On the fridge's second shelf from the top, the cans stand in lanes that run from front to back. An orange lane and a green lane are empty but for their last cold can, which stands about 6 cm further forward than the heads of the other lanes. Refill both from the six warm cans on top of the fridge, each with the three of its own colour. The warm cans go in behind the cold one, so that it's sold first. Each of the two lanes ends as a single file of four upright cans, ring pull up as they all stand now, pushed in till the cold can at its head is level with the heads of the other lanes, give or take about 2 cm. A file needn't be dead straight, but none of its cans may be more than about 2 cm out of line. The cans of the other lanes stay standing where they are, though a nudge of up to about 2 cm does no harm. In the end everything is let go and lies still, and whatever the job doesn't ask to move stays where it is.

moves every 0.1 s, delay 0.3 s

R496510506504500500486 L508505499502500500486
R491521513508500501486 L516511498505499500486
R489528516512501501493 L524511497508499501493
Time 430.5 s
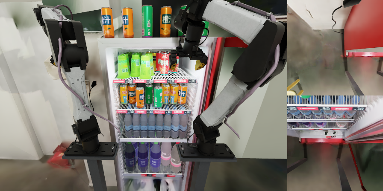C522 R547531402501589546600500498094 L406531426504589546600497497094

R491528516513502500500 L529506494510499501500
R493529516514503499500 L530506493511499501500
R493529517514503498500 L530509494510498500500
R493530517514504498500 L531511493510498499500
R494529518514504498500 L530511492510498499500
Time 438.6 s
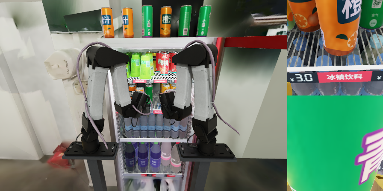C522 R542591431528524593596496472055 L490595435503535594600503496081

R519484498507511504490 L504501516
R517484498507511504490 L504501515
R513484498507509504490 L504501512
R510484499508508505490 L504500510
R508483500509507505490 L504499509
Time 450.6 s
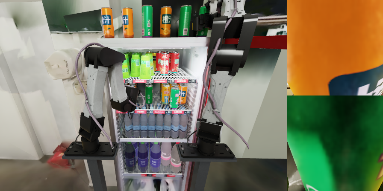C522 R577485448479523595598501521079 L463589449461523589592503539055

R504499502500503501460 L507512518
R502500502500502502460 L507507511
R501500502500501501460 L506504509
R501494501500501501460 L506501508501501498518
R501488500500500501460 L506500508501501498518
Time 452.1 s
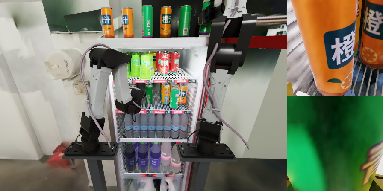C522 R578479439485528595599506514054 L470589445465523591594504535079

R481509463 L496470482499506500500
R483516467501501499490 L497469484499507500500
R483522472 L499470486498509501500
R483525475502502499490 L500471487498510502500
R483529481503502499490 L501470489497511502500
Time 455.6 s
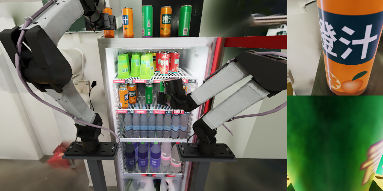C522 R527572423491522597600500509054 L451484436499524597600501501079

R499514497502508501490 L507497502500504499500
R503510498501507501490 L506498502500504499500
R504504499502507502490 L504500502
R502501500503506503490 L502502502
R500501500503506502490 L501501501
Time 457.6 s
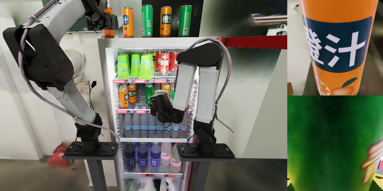C522 R522587421502522597600499498054 L453483437504524597600500496079

hold
R500499512 L501501509
R500499523501500502490 L502503518501499500500
R499501532 L502501528
R498507534499497497490 L501502534
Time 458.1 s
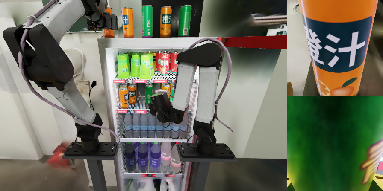C522 R522586422503522598600499497054 L453483437504524597600500496079

R497510535498495496490 L500504526
R496511538498495496490 L500503515
R495512539498494496490 L499500504
R494512539498494497490 L499496500
R494511539498494497490 L499496500502501500460
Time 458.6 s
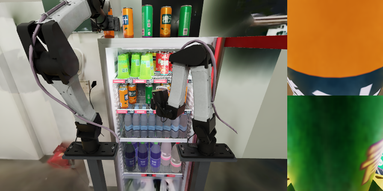C522 R523585433507519598600504493054 L454484446503524597600500497079

R494511539498494498490 L499496501502501500460
R495515538498494497490 L500498501501501500460
R496520537498494497490 L502498501501501500460
R496522529498494497490 L502492500501501500460
R496518522498494498490 L501487499501501500460
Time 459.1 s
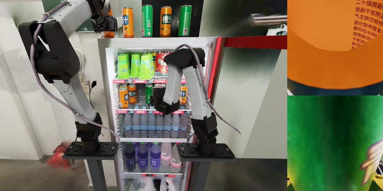C522 R523587450507519598600503492054 L453484447502524597600500498055

R495513514499494498490 L501479492
R496509509500495499490 L500472484
R497509505499496498490 L500469476504500500490
R498510502499496498490 L500470473506500499490
R498507502499496499518 L499477472505499499490
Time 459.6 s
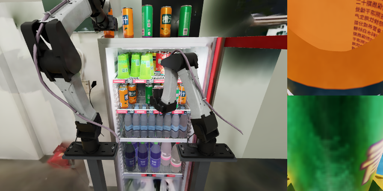C522 R523593461506521598600502494054 L453484447503527596600501497055

R498507501499496499518 L501483469504499499490
R498506487499497499516 L500484466505499499490
R499511471497497498500 L498483464506498499490
R502515461496497497500 L496488464505498499490
R501514458496497497500 L496496467503497499490
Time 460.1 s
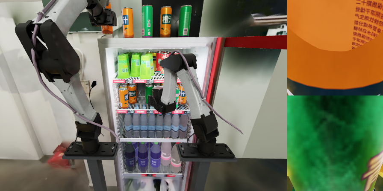C522 R522592462505518598600504495071 L454479439504528596600501495055

R503512470496498497500 L496504472501497499490
R504511481496499497500 L497511477499497499490
R504510490496499498465 L497514480498497499490
R504509494496498498465 L497515481499497499490
R503509501496498498483 L497516483499497499490
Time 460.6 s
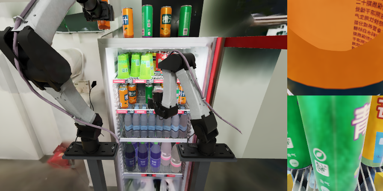C522 R521593452504518598600502496071 L454476426506522597600501494055

R503510509496497498500 L496517484499496499490
R501509519497497498500 L496518488500496499490
R501509525497497498500 L496521491500496499490
R500514526495496497500 L496521494501495498490
R500518526495495497500 L497523497500496498490
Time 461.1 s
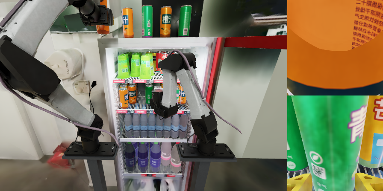C522 R522592454505517598600503494037 L455481417507523597600502492055

R500520526495495496500 L498525499500496499490
R499521526494494496500 L498525500500496499490
R499521526494494496492 L499525500500496499490
R499520526494494496492 L498525500500496499490
R500523519494495496491 L498526501501496499490
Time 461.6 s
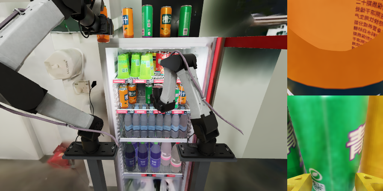C522 R523590467507516599600505492037 L455490414507523597600502493055

R499523512494495496494 L498526501501496498490
R498524505494495496500 L499526501501496498490
R499523501494495496500 L500527501500496499490
R499523484494495496500 L500527501501496499490
R498522469494495496500 L499527501501496499490
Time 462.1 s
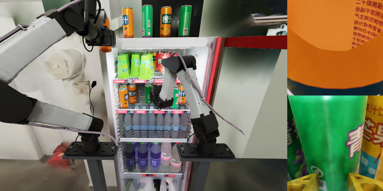C522 R523590476507516599600505493024 L456500414506522597600502493055

R499522458493495496500 L498526500501496499490
R499517452494496496500 L499526500501496499490
R498506451497497497500 L500526501501496498490
R500506452497498498500 L500526501501496499490
R505501454495498498540 L500528501501496499490
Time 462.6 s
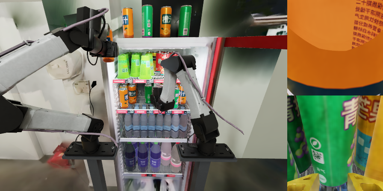C522 R523593469505518598600503495024 L458511415507522597600502493055

R510494457495499498540 L501529501501496499490
R510491466496499498535 L500525501501496499490
R511489469496499498517 L501524502500496499490
R514489469494498497508 L501524502501496498490
R514487471495498498500 L501523502501496498490
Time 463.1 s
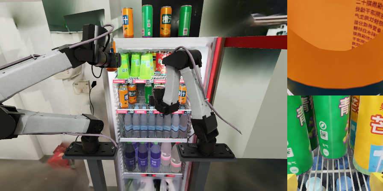C522 R523587453503517598600503496067 L461522416507521598600502492055

R513482475497498499500 L501525503500496499490
R513484475496497498500 L502524505500496499490
R513485476496497498500 L503524506500496499490
R513481478497497499500 L504525507500496499490
R514483479496497498500 L505526508500496499490
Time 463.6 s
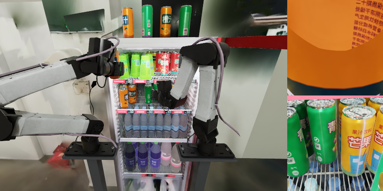C522 R527576445504518598600503495079 L463531417507521598600502493055

R513484481497497498500 L505527508499496500490
R511481483498496499500 L505528508498496501490
R511480486497496498500 L506526508498496501490
R510473488498496499500 L506526508499497500490
R507467490500496500500 L506526507499497500490
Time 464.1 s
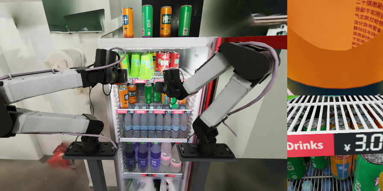C522 R533561436504518598600502495079 L466540420506520598600500494055

R506467490500495500500 L506527507499497500490
R507469491499495499500 L507527507499497500490
R506469491498495498500 L506527506499496500490
R505469491498495498500 L506527505499496500490
R504469491498495498500 L506526504499496500490
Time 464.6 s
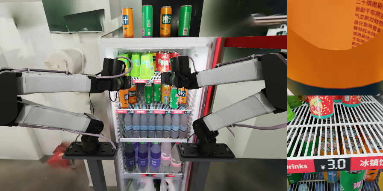C522 R539548430505518598600503494079 L470548424506520598600500494055

R505469491498495498500 L505526503499496500490
R504469492498494498500 L505526503499496501490
R503469492498494498500 L505524502499496500490
R502469493498494497500 L505525502499496500490
R500470494497494497500 L505526501499496500490
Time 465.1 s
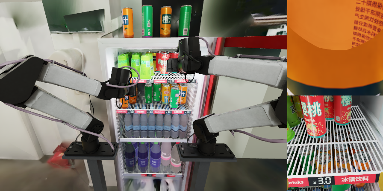C522 R546529424505518598600503494079 L476559428506522597600501494055

R500470496497494497500 L504526500499496501490
R499470499496493497500 L504525500499496501490
R497472502495493497500 L504525499500496501490
R495473505495493496500 L504525499500496501490
R493473509495492497500 L504526499499496501490
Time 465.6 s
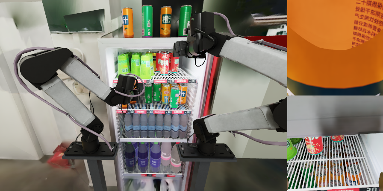C522 R550512418504515599600505495079 L481567430506522597600501494055

R494473513495492497500 L503525499499496501490
R492474519495492497500 L504523499499496501490
R490478522495491496500 L503521499499496501490
R489490520494491496500 L501514499500496500490
R489497521494491497500 L501509501501496499490
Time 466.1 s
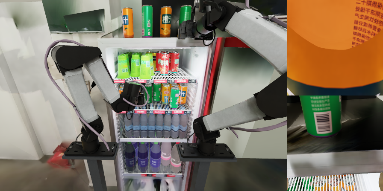C522 R555492417504514599600505495079 L486577432506522597600501493055

R489499522494492497500 L502506503502495499490
R490499523495492497500 L503506503501496499490
R490504521494493497500 L503503503502496498490
R490509520494494497500 L504498504503496497490
R490511519495494498500 L504499504502496497490
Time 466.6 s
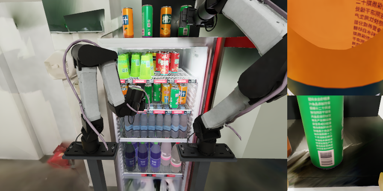C522 R555482421501514599600504498079 L488584432505525597600504493055

R492512520495495498500 L503499504502496498490
R492511520495495498500 L503498504502496497490
R492510520496495498500 L503499504502496498490
R492509520496495498500 L503499504503496498490
R493509516496495498500 L502498503503496498490
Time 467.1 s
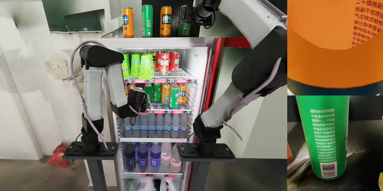C522 R554480425500516599600503500079 L489587433505525597600504494055

R493510514496495498500 L500497502502496498490
R493511512496495498500 L499495501502496498490
R493511511496496498500 L499494501502496498490
R493511510497496498500 L499494501502496498490
R494510510497496498500 L499494501502496498490
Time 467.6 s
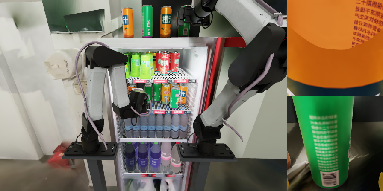C522 R554481429499517598600503500079 L491588434505525597600503494055

R494510509497496498500 L499495500502497498490
R496510507497497499500 L499497500
R497508505497498499500 L499498500
R498507504
R500505501
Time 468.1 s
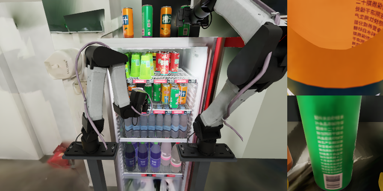C522 R553481430497518598600501503079 L490587435503523597600502496055

R501504500
R501504500
R501503499
hold
hold
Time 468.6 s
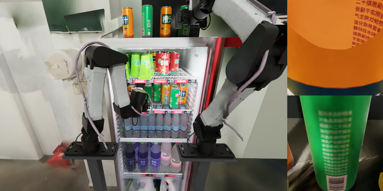C522 R552483432495520598600501505079 L490587435502523597600502497055

hold
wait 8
R500501509 L501502513
R501501518 L501503527
R500501529 L502508537
R497498535 L498514539498501504490
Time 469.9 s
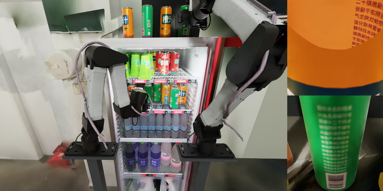C522 R552483432495521598600501505079 L490586435502522597600501497055

R496497527 L499517538497502505490
R496491515503499501500 L500516538497503505490
R498484502505499501500 L501518538497503504490
R498483499505499501500 L501521537497503504490
R498484499505499501460 L500523530497503504490
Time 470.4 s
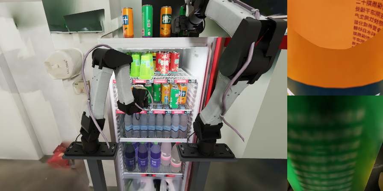C522 R553488442497525597600501503079 L491587449501521598600498499055

R498484499505499501460 L499522522497503503490
R498485499505499501460 L499518513498503503490
R499485500505499501460 L499514509498502502490
R499480499505499500460 L498513504498501502490
R499475498504500500460 L496512503
